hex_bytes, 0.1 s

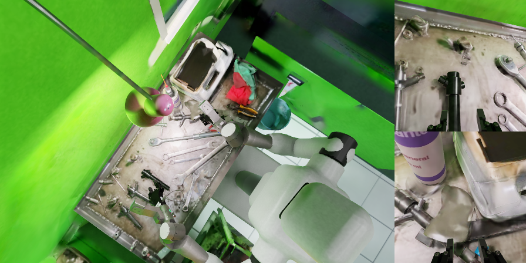R 26 1148 194, -44 77 47, 74 0 67, 34. L -217 1115 -155, -42 69 59, 55 -33 77, 39. Camera 1212, -1 100 9, 100 1 0

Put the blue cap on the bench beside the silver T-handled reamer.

7DF84E7E77CA80683B8438008008008008008006CB
